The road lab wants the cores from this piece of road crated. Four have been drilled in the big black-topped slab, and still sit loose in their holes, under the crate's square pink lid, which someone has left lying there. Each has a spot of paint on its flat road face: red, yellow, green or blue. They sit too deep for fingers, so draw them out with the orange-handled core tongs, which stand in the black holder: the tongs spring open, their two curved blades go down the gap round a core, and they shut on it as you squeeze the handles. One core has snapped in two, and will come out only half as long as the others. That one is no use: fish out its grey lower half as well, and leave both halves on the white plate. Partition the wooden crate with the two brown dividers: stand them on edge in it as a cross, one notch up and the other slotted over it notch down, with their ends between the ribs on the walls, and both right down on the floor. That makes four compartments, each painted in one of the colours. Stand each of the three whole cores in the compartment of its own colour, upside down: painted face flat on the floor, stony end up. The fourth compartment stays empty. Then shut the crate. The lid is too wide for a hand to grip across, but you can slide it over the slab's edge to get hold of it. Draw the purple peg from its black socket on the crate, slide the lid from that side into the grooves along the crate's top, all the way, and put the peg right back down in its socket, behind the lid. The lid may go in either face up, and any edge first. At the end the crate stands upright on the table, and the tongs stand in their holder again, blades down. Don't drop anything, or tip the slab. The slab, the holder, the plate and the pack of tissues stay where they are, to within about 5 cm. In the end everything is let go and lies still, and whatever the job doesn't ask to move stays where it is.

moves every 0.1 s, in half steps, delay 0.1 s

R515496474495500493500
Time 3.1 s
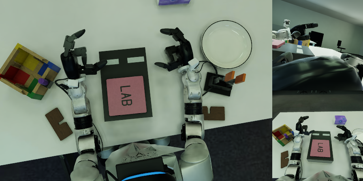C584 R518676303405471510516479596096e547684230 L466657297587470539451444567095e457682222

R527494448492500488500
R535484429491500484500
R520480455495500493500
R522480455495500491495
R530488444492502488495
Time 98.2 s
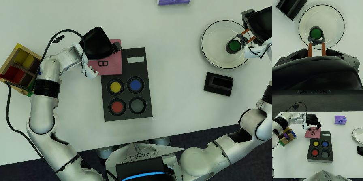C584 R583650306510599509452497588035e573635240 L471670295501600499595500531045e441635242

R519528509498510498490
R509524506
R503520505
R499516504501500496490
R498516502
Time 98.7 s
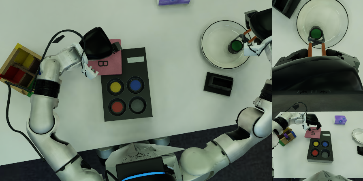C584 R586655307511599508457497590035e573637240 L471670295501600499595500531045e441635242

R498516502
R495510503
R496508501
R494504501
R492502501
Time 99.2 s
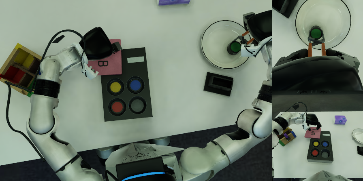C584 R586658307512599508458498591035e573638240 L471670295501600499595500531045e441635242

R494502501
R492500501
R494502501
R494502499
R494502499
R494500499
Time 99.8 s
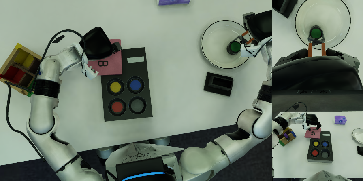C584 R586658307512599508458498591035e574639240 L471670295501600499595500531045e441635242

hold
hold
hold
R500500500498500500514
R500500500500500500511
R502502500500500500508
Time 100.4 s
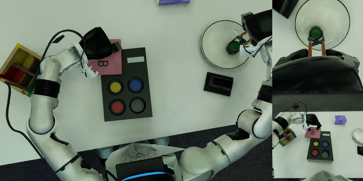C584 R585659307512599507456499590036e574639240 L471670295501600499595500531045e441635242

R502498500502500500505
R502494500
R502496500
R502496500
R498476500
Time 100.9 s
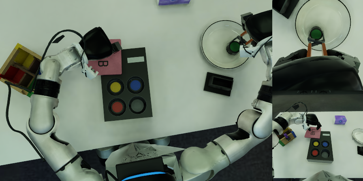C584 R585659307512599508456498590039e574638240 L471670295501600499595500531045e441635242

R496456497
R484450487498492500500
R474458477496484497500
R451464467498472500500
R433466464500464500500
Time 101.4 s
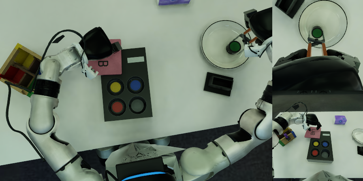C584 R582649304512599509450498586039e574635238 L471670295501600499595500531045e441635242

R446480474500472500500
R442482474500470502500
R437482467500466502500
R446484470500470502500
R440484469500468502500
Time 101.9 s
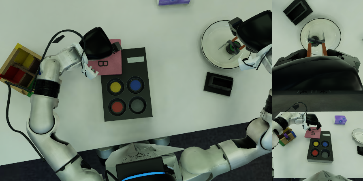C584 R570644297509599511431498572039e577633233 L471670295501600499595500531045e441635242

R437484465500466502500
R449488469500472500500
R445488468500470502500
R439486465500468502500
R449488469500472502500
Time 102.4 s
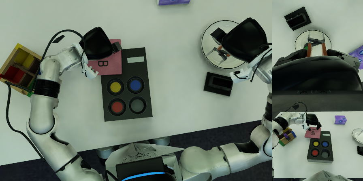C584 R558641290506599514416498555039e577631230 L471670295501600499595500531045e441635242

R447492468500472502500
R443492464498468502500
R453494469498472502500
R449494469500470502500
R441494465500468502500
